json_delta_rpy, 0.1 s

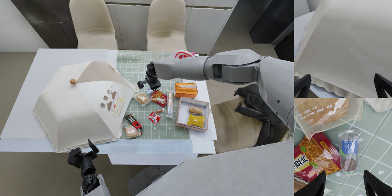R 592 -280 81, 1 1 -100, 99 -13 1, 53. L 449 260 170, 94 2 -34, 2 -100 0, 89. Base. Head -32 64. Camera 181 20 964, 37 -23 -90, -53 -85 0

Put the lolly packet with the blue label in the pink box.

{"right": {"position": {"x": 1.9, "y": 2.3, "z": -2.5}, "rotation": {"roll": 0.2, "pitch": 0.0, "yaw": 0.6}, "grip": 0.60}}
